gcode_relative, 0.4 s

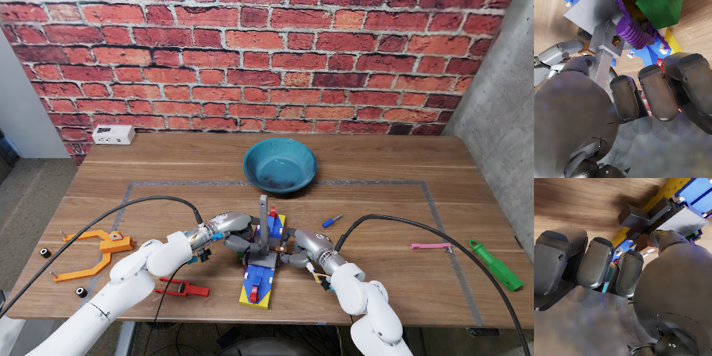R 496 -25 62, 16 65 -74, -97 23 -1, 13, tips -16 -145 243, -15 -166 244, -3 -137 150, 18 -140 143, 34 -151 127. L 505 23 94, -12 -70 -70, 99 -17 1, 14, tips -42 154 234, -42 175 234, -19 146 142, 0 150 131, 19 159 122. Camera 41 8 890, 66 1 -75, 2 -100 0

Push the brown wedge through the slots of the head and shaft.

T1 G91 G1 X1.2 Y7.2 Z0.1 A0.0 B0.0 C0.0 S0.0
T2 G91 G1 X0.2 Y0.4 Z0.0 A0.0 B0.0 C0.0 S0.0
